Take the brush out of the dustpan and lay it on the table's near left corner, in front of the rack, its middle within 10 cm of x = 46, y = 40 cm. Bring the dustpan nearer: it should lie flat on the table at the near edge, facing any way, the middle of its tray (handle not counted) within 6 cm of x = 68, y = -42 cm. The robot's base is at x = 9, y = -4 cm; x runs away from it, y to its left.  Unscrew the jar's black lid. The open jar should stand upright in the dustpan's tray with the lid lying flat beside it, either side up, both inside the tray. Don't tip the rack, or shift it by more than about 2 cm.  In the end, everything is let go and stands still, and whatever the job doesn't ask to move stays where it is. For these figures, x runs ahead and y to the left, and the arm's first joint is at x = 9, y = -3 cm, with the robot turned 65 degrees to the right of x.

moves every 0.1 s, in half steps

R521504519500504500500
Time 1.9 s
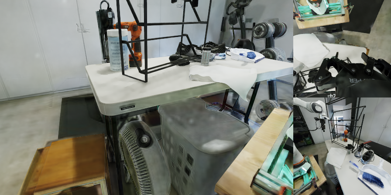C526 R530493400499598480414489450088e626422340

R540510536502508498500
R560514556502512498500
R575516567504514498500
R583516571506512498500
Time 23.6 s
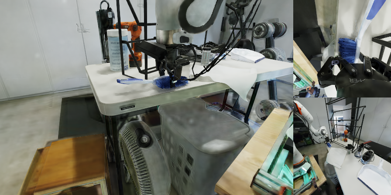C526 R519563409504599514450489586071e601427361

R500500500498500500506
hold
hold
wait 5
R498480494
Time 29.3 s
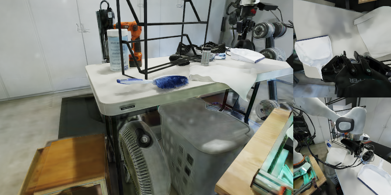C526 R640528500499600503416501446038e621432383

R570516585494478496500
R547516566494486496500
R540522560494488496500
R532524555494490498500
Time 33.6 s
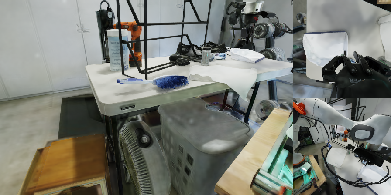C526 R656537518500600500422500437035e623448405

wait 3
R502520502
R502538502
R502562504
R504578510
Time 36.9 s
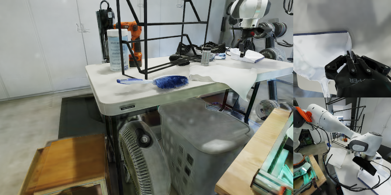C526 R657557517500600501422501438013e623452408

R503478386498516500490
R503478378496518500490
R501480378496516498490
R502480394496514498490
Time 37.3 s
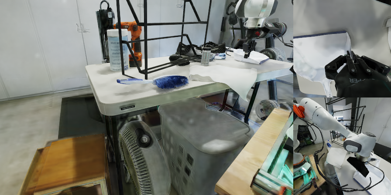C526 R658557506499600501418499442013e623445402

R502482404498512496490
R502484414498512496490
R503486422498510496490
R501486430498510496490
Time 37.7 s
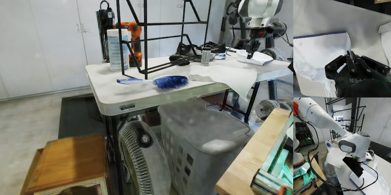C526 R658556499498600501416499445012e623440397

R501488438498508496490
R502492442496508496490
R502494444496508496490
R502496448496508496490
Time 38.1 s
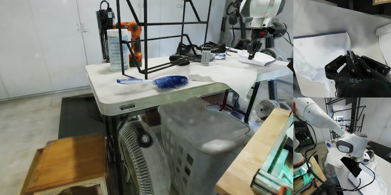C526 R658556496498600501416499446012e623439394

R502500452496506496490
R502504454496506496490
R502502458496506496490
R502500458496506496490
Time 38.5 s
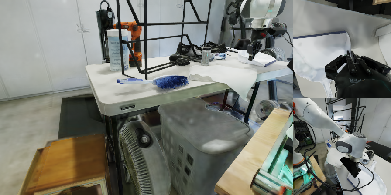C526 R658557495499600502415500447012e623438394

R502498460496506496490
R502498460496506496490
R502498460496506496490
R502498460496506496490
R503498464496504496490
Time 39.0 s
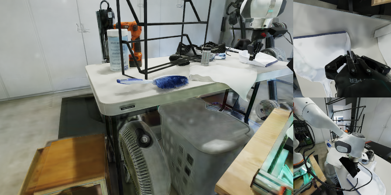C526 R658557494499600501415500448012e623438393

R501498472
R501498482
R500500494
hold
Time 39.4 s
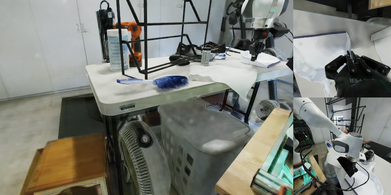C526 R658557489500600500414500449012e623436391

R500500506
R500500508
R500500508
R500500508
R500500508
R500500508
R500500508
R500500508
R500500508
R500500508
R500500508
R500500506
R500500504
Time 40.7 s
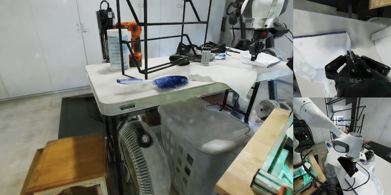C526 R658557490501600500414501449012e623436391

hold
hold
hold
hold
R500500498500500502521
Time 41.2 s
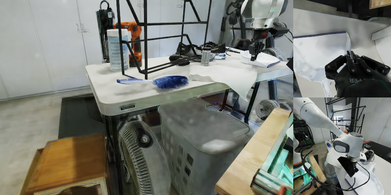C526 R658557490501600500414501449012e623436391

R500500498500500502521
R500500498500500502521
R500500498500500502512
hold
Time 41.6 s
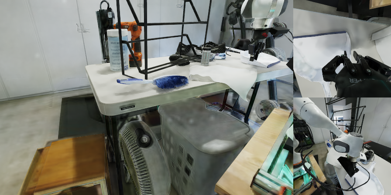C526 R658557490501600500414501449033e623436391

hold
hold
hold
hold
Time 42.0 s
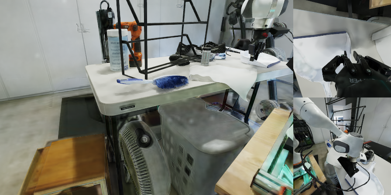C526 R659557490501600500414501449033e623436391

hold
hold
hold
R496478498
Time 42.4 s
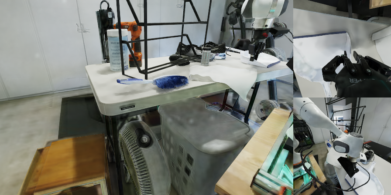C526 R659557490500600500414500449033e623436391

R498456498
R486432499504500504500
R474412499508500506500
R460406496512500508505
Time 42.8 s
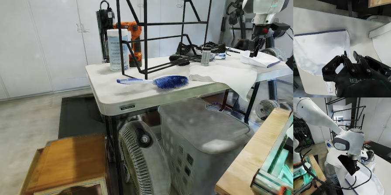C526 R657550492498600503414500449034e624434388

R446408490514500507505
R427426485512502508509
R415442479512502508505
R409458478512502508510
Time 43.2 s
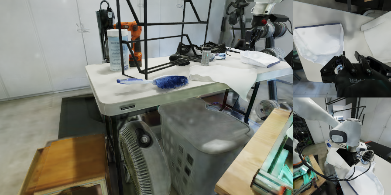C526 R648539493493599510415499448044e625430380

R407466480512504508506
R409472484514504505510
R409474486516504505505
R407474488516504505510
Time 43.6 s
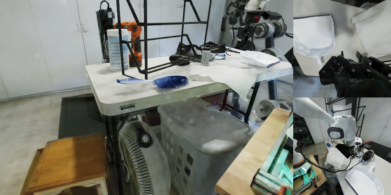C526 R634535492489598515415499447055e624427373

R407474488516506507506
R407472488516506507510
R409472488516506507505
R408476490516506509508
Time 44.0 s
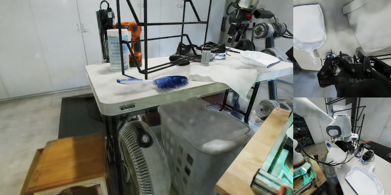C526 R621531493486597522415500447067e624425368

R408480490516504509500
R406486494514504507507
R408490496514504507500
R434494495510506506500
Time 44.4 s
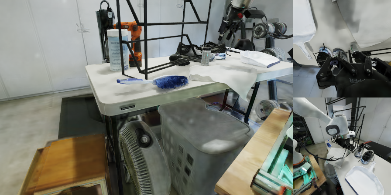C526 R607529493483595527415500447074e623425366

R440496496508506506500
R448498498508506504500
R448498500508506504500
R456500498506504504500
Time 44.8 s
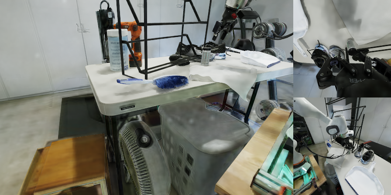C526 R600529493482594530415500447074e622424366

R462504500506504504500
R468504501504504504500
R472506503504506502500
R472508503504506502500
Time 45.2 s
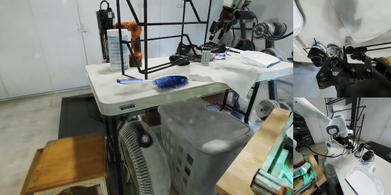C526 R596528493480593531415499447074e622424365

R472508505504506502500
R478508505504504500500
R478508505504504500500
R478508507504504500500
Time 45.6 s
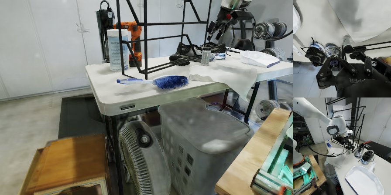C526 R593529493480593531415499447074e621425366

R482508507504504500500
R486508507504504500500
R490506506504504500500
R492504506504506500500
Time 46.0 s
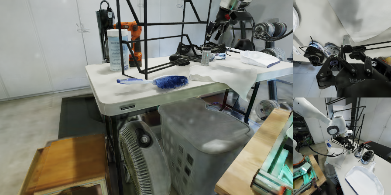C526 R592529494480593532415500447074e621425366

R492504504504506500500
R492504504
R494506502
R498506500
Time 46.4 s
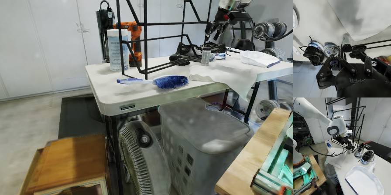C526 R590529494480592533414500449074e620425367

R504504498
R506500498
R508498500
R506498500
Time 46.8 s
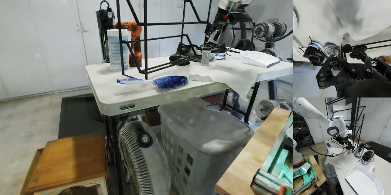C526 R591530494480592534414500450074e620425367

R504498498
hold
hold
hold
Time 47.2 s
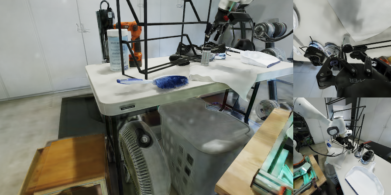C526 R591530494481592534414501450074e620425367

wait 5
R496518506
R492538512
R489556520
R485570529
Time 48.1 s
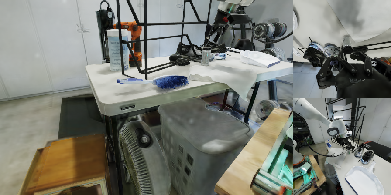C526 R591533494482592534413501450074e619425368

R483570533
R483564533
R483548533
R483534533
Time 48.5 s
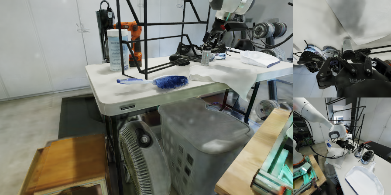C526 R590541496482593533413501450074e616427373

R485520529
R487514527
R489510522
R489508520
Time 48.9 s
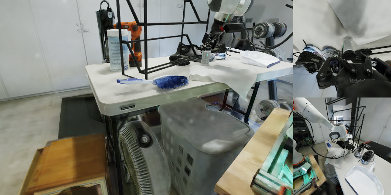C526 R590543497482593533413501450074e615428375

R491508520
R491508520
R493508518500498504460
R497508514500498502460
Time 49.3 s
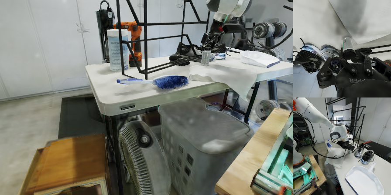C526 R588543498481592534414500449066e614429376

R500504510500498500460
R502502504500500500460
R500498498500500500460
R500498496500500500460
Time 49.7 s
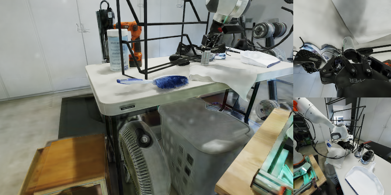C526 R588544500481592534414500449050e614429377

R500498494500500500460
R500498494
R500498494
R500498494
R500498494
R506478488
R509458480
R525434473498502500490
R539416466498504500490
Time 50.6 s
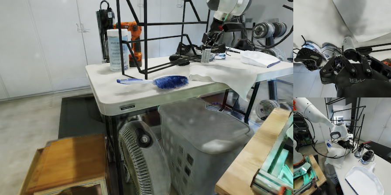C526 R589540500480592535414501449050e615428375

R565420469496510500490
R583430473494516500490
R595450480494520500490
R602466488492522498490
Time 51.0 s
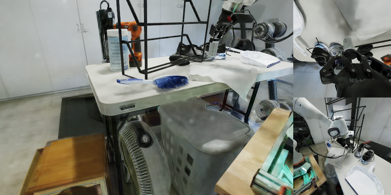C526 R599530499482591536411500455050e620426369

R600476494492522498490
R600480498492522498490
R598482502494522498490
R598482504494522498490
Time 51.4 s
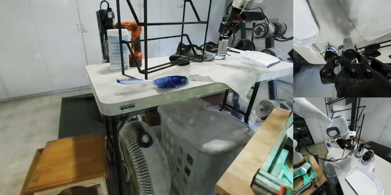C526 R614528500486592537407500464050e623425368

R598482506494522498490
R598484508494522498490
R600486510494522498490
R601490512494522498490
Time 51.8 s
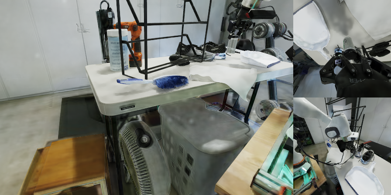C526 R628527501489592538403500474050e625425368

R603494516494522498490
R603498518494522498490
R601500520494522498490
R599500522496522498490
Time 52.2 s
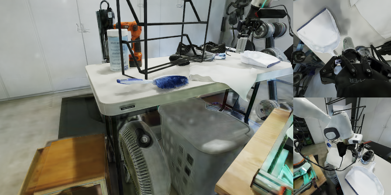C526 R642526502494592539401501483050e626426370

R599500524496522500490
R597498524496522500490
R597500526496522502490
R597502526496522502490
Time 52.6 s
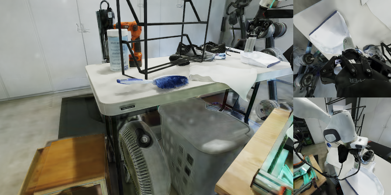C526 R657527504498592540400501493050e627427373

R589520524496520502490
R581536523498518502490
R557534520496512502490
R537542519498506500490
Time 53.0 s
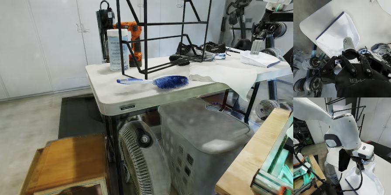C526 R667531505500592539400499502050e628429379

R523540519
R515540517
R513532517
R513528517
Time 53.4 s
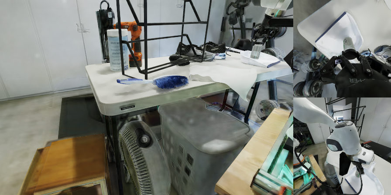C526 R668538506500593538400499502050e627431383

R511522516
R509518516
R509514514
R507512514
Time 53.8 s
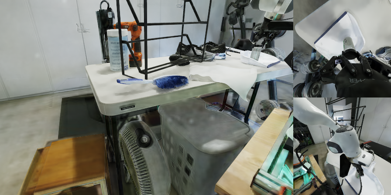C526 R669541506500593538400499502050e627432385

R507512514
R507514514
R508510512
R508504512
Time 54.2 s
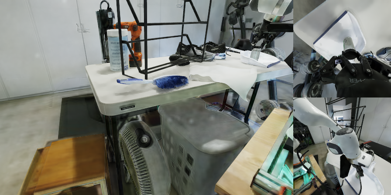C526 R669543506500592538400499502050e627433386

R508502510
R506502510
R506502510
R506502510
R506502510
R506502508
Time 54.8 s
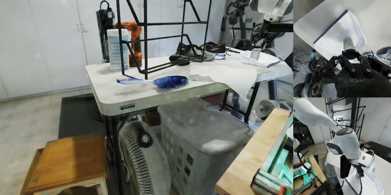C526 R669543507501592539400500502050e627433386

R504502506
R502502504
hold
hold
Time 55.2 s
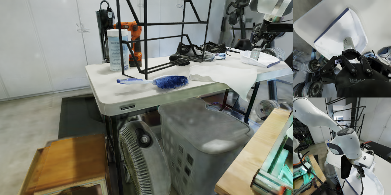C526 R670543508501592539400500503050e627434387

hold
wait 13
R500502496500502500517
R500502498500502500517
R500502498500502500517
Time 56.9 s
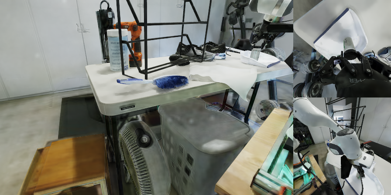C526 R670543508501592539400500503056e627434387

R500498498500502500511
R500492500
R498488502
R498488502
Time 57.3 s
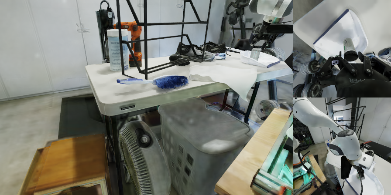C526 R670545507501592538400500503067e627434388

R498488502
R498490500
R498490500
R498494498
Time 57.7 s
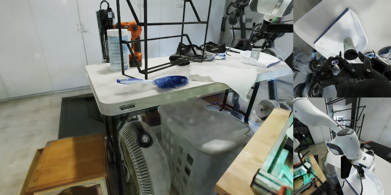C526 R670543508501592539400500504067e627434387

hold
R498500496488498500500
R498502494476498499500
R500500494464498499500
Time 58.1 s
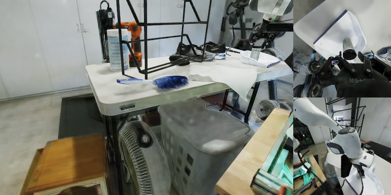C526 R669543507500594535400499503067e627434387

R506498500460500500500
R510500504456500500500
R514506507456500498500
R516510507454500496500
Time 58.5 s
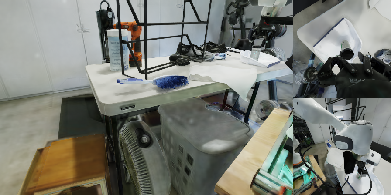C526 R667541506498598520400497503067e626435390

R518510509454500494500
R520512511466500493500
R520512511478500495500
R522514507486500495500
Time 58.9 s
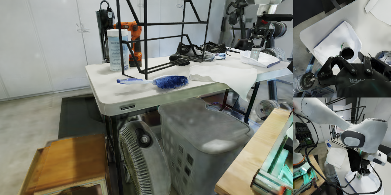C526 R667541507498600504400498503067e625441397

R520510501488500496500
R518508499490500496500
R516504499492500496500
R514504499494500496460
